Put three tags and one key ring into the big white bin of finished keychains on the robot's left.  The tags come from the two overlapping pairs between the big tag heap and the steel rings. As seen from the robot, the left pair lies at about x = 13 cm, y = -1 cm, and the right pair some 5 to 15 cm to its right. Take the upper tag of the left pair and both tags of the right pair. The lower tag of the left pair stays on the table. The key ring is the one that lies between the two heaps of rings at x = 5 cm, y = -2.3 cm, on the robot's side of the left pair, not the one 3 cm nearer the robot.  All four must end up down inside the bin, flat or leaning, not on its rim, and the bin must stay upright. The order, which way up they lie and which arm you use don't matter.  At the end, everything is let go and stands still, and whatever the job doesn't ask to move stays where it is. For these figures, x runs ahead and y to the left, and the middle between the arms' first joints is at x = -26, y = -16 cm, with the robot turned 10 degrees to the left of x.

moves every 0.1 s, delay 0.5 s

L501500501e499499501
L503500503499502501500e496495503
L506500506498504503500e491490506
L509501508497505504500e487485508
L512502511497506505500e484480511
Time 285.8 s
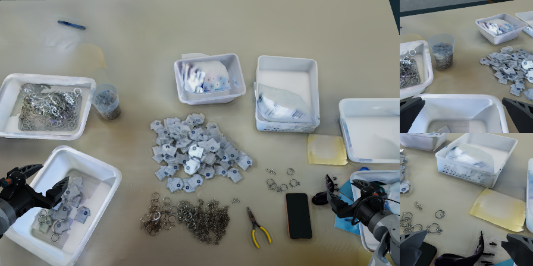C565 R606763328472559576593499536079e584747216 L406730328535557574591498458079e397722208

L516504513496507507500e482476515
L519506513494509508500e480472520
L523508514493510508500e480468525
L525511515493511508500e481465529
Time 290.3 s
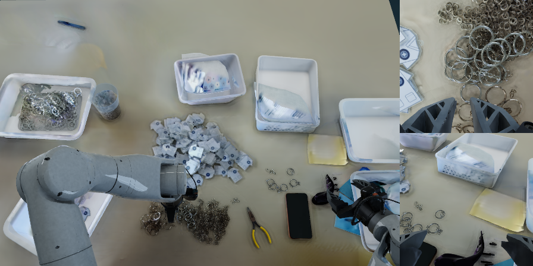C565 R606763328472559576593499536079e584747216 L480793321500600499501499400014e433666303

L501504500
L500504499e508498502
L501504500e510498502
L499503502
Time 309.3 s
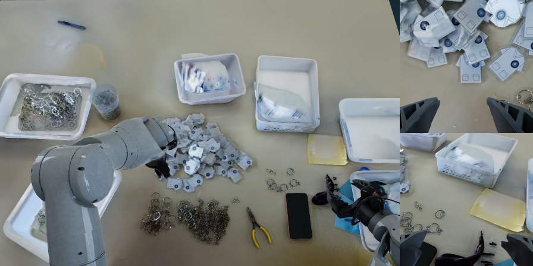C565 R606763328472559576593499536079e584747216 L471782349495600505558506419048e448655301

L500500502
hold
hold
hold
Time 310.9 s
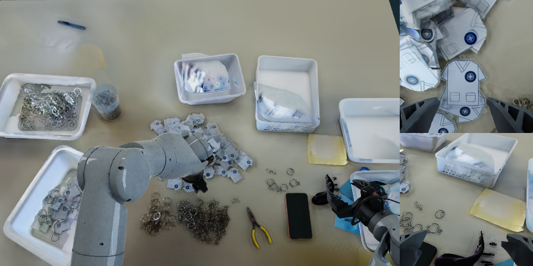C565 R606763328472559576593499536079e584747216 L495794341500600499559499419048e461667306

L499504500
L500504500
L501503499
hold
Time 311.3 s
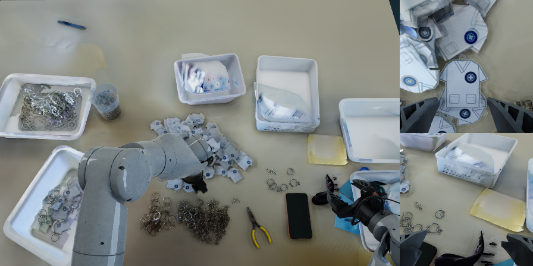C565 R606763328472559576593499536079e584747216 L495796341500600500559500419048e461668306

hold
hold
L500501500500500500460
L500501500500500500460
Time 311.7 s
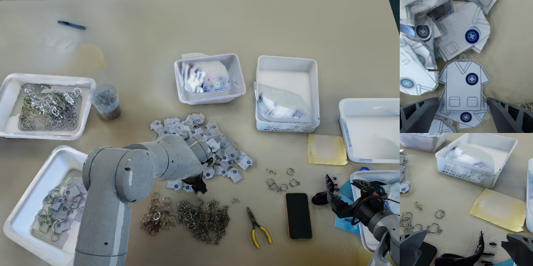C565 R606763328472559576593499536079e584747216 L495797341500600500558500419048e463668306

L500501499500500500465
L500501499500500500465
L500501499500500500465
L500499497
L500497494
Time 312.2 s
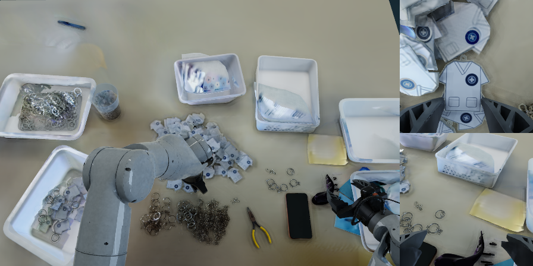C565 R606763328472559576593499536079e584747216 L495797341500600500559500419036e463669306

L500493491
L501489492
L492482494500501499490
L483477495
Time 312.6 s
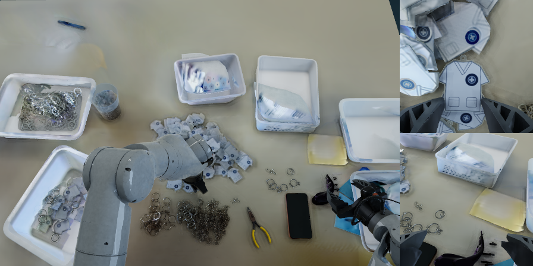C565 R606763328472559576593499536079e584747216 L495797341500600500559500419036e463668306

L470471494500501500490
L461468491500502500490
L457466490500502500490
L457466489
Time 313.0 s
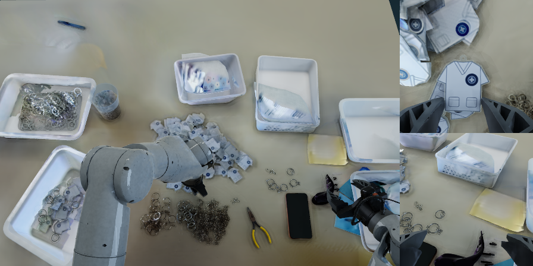C565 R606763328472559576593499536079e584747216 L494795338500600500558500419036e461664304

L458467489501501500490
L458467489501502500490
L458468489
L457468490500501500490
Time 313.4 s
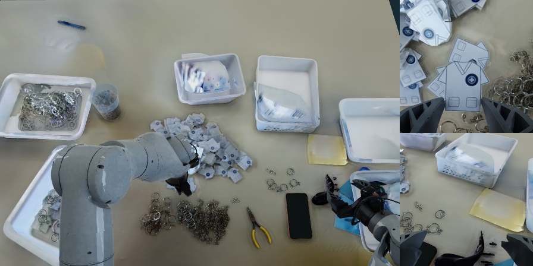C565 R606763328472559576593499536079e584747216 L481783335500600500556500417036e453653300

L457468489
L457468490500501499490
L457468490
L457468490501501500490
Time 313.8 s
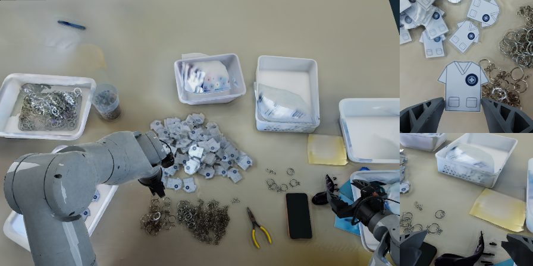C565 R606763328472559576593499536079e584747216 L464770331500600500553500415036e441641291

L458469489
L458469489
L475481494
L492493500
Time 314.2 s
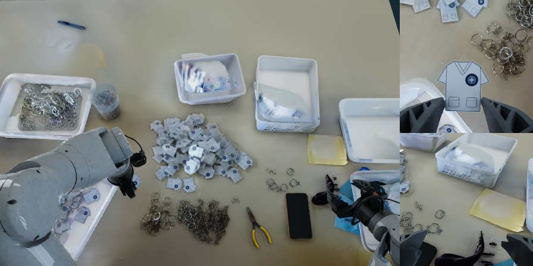C565 R606763328472559576593499536079e584747216 L446758328500600499551499414036e431632279

hold
hold
L497505502e497503504
L489522506500502499490e490512515
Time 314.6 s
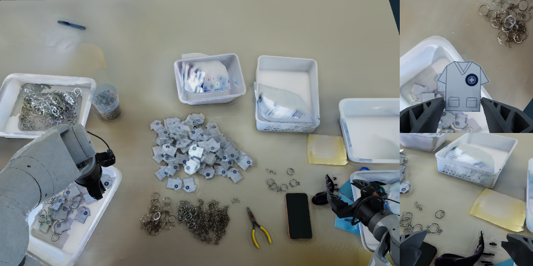C565 R606763328472559576593499536079e584747216 L429746324500600500549500413036e425627267

L479545508500504500490e483525528
L471565504500504500490e477536535
L466577495499503499490e474545536
L463581484498503500490e474550532
L464575476498502500490e477549524
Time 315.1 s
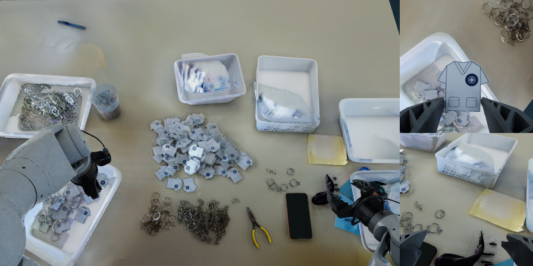C565 R606763328472559576593499536079e584747216 L427747325500600501549501413036e424628267

L472560474497501500490e482540516
L481538480e489526508
L493515492e496511503
L498503499
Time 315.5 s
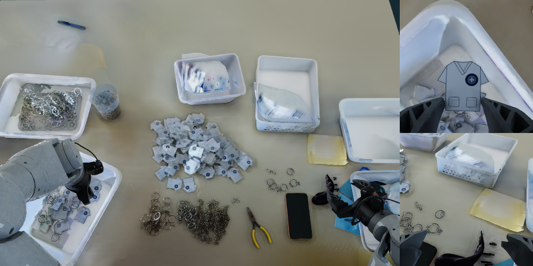C565 R606763328472559576593499536079e584747216 L415774327500600502543502410036e416642280

hold
hold
hold
L500499500500500500529
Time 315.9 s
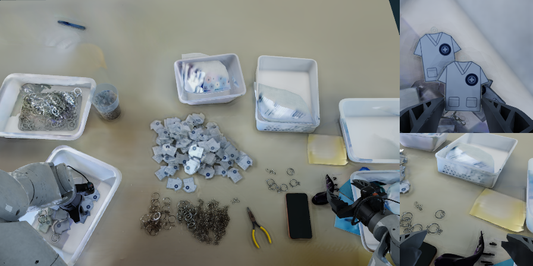C565 R606763328472559576593499536079e584747216 L405794319500600499541500409036e409656286

L500498500500500500529
L507478502500502500524
L514460503500504500505
L521453507501504500500
L523454507501504500500
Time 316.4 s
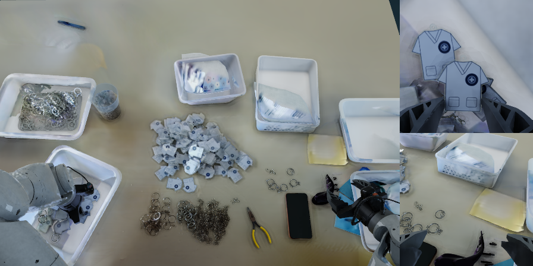C565 R606763328472559576593499536079e584747216 L404794319500600499541500409038e409656286

L526455507500504500500
L527456508500503500500
L528457508
L529457508
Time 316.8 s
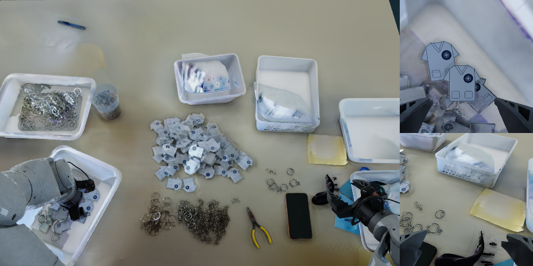C565 R606763328472559576593499536079e584747216 L408784320500600499538500408063e412649283

L518474505
L506492502
L501500498
hold
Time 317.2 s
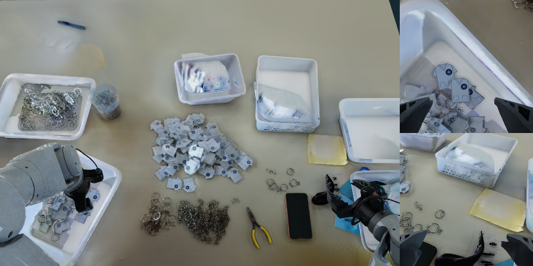C565 R606763328472559576593499536079e584747216 L418766322500600499534499406063e418637276

hold
hold
L502501504500500501500e504501505
L509506519501501504500e515504519
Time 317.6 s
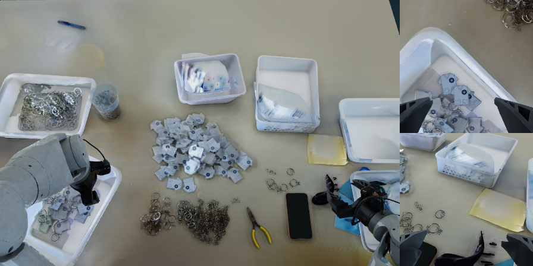C565 R606763328472559576593499536079e584747216 L424758324500600500534500406063e422632273

L522515539503502507500e529512536
L543527550503504507500e542523549
L570541548502506504500e551535554
L594555536501508500500e555546551
L610562515499508496500e554552543
L611560495496506494500e549552532
L595548483495505494500e539545520
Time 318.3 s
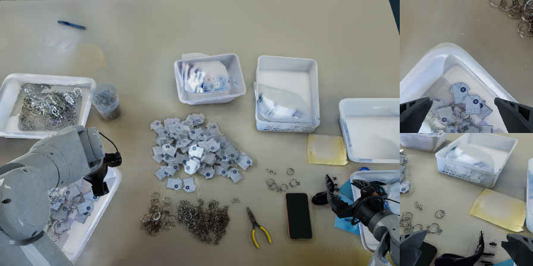C565 R606763328472559576593499536079e584747216 L431762334494600503533505406063e431636282

L562530485497503495500e524529510
L525512493e509512504
L504502501
L500500502
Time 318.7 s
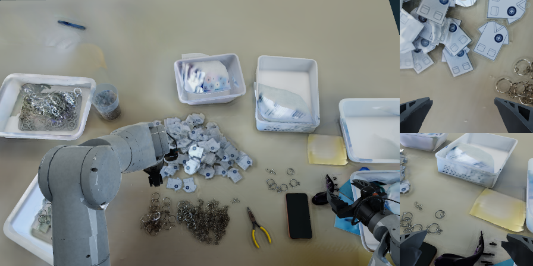C565 R606763328472559576593499536079e584747216 L470783345495600504525505403063e452652300

hold
hold
hold
L501502501
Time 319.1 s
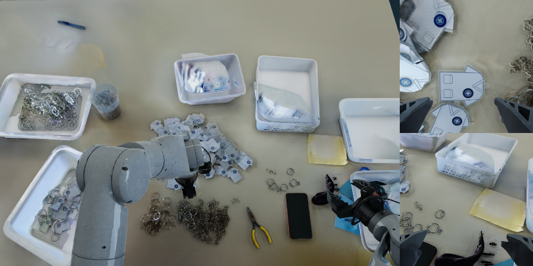C565 R606763328472559576593499536079e584747216 L491793339500600499522499402063e462663304

L501504501
L501505500
L501504500
L501503500
L501504501
L500505500
L500505500
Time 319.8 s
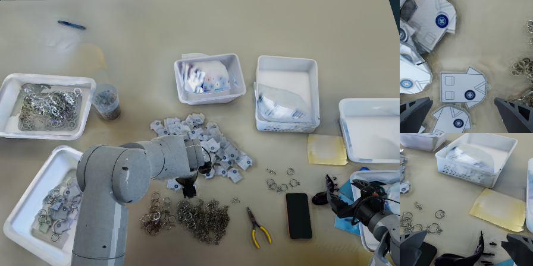C565 R606763328472559576593499536079e584747216 L491794339500600500522500402063e462664304

L500505500
L500505501
L500505501
L500503501
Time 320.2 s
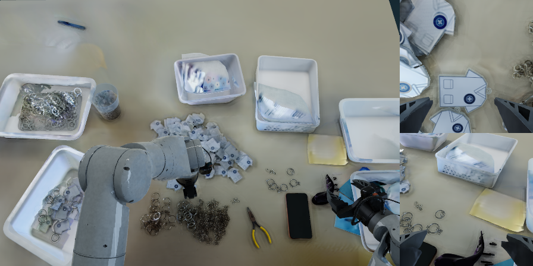C565 R606763328472559576593499536079e584747216 L491796339500600500522500402063e462665305

hold
hold
hold
hold
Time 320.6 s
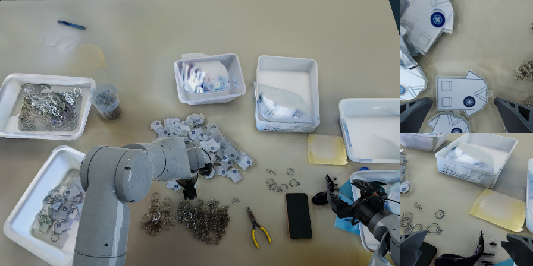C565 R606763328472559576593499536079e584747216 L491798339500600500522500403063e462666305

L500501500500501500460
L500501500500501500460
L500501498500500500460
L500501498500500500460
L500501498500500500460
L500494498
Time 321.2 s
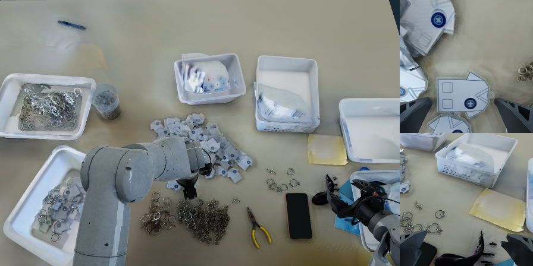C565 R606763328472559576593499536079e584747216 L491798340500600500522500402057e462667305

L500487498
L492479499
L482476498
L469471497
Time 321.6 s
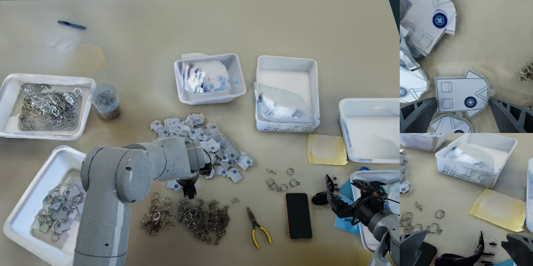C565 R606763328472559576593499536079e584747216 L491798340500600500522500402051e462666305

L460468496
L456466496
L456467495
L456467495
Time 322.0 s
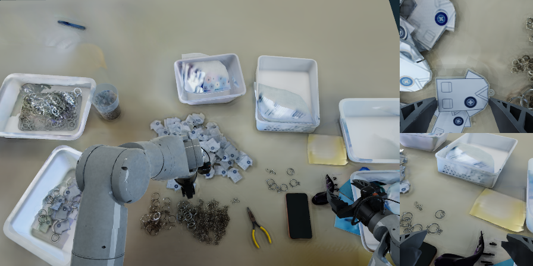C565 R606763328472559576593499536079e584747216 L489793339500600500522500402051e460662304

L456468495
L456468495
L455468495
L455468495
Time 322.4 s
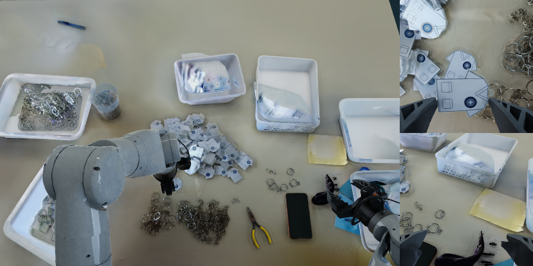C565 R606763328472559576593499536079e584747216 L473780338500600500521500402051e451650298

L456468495
L456469495
L456469496
L474481498
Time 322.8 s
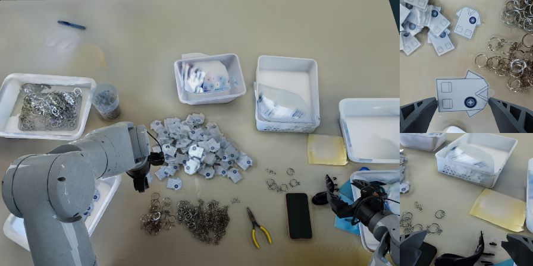C565 R606763328472559576593499536079e584747216 L455768337500600500521500402051e441640290

L491492501
hold
hold
hold
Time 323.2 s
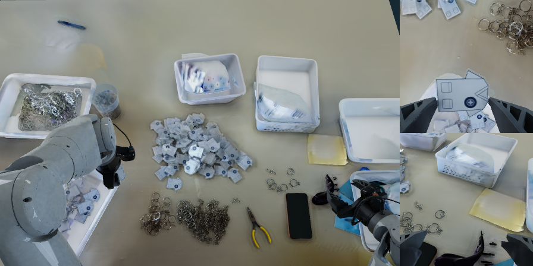C565 R606763328472559576593499536079e584747216 L437755335500600499521500402051e434633281

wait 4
L495509503e496506506
L480531509500501499490e486521519
L460559511501500498490e475540531
L442581502e469555534
L433587487499498501490e468561529
L438576476498498502490e473555519
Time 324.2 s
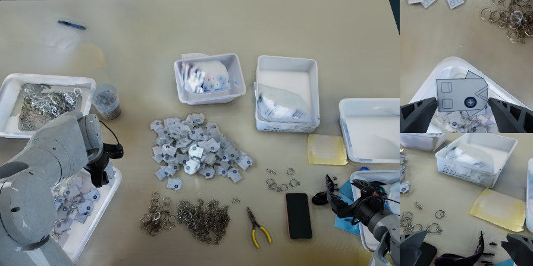C565 R606763328472559576593499536079e584747216 L432752335500600500522500402051e431633279

L458550478497499502490e483538510
L481521490e493517504
L495505501
L499500503
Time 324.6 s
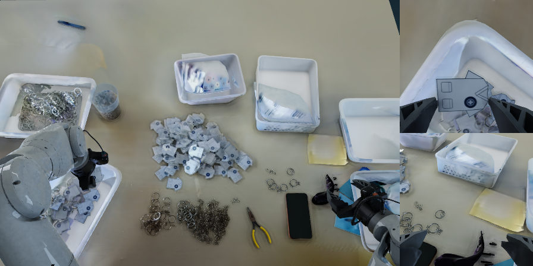C565 R606763328472559576593499536079e584747216 L415777339502600502520502402051e422647289

hold
hold
hold
L500499502501500500514
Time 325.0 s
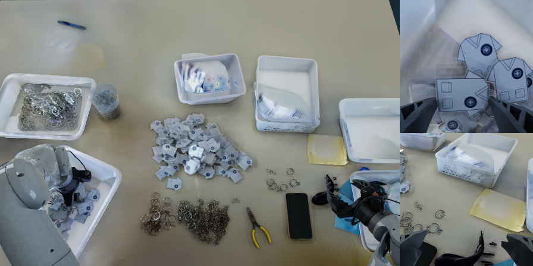C565 R606763328472559576593499536079e584747216 L401794332500600499521499402051e416661293

L500498501501500500514
L500475500500500500511
L500453499
L499441502
L499441501
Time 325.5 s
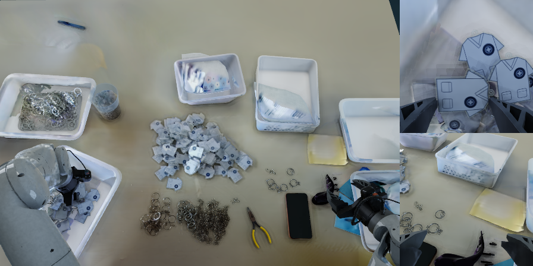C565 R606763328472559576593499536079e584747216 L401794333500600499521499402051e416660293

L499465501
L500489501
L501500497
hold
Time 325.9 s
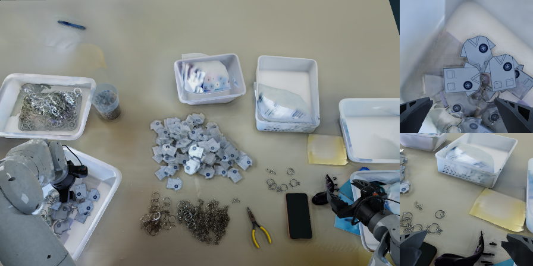C565 R606763328472559576593499536079e584747216 L401782333501600499521499402063e416653289

hold
hold
hold
hold
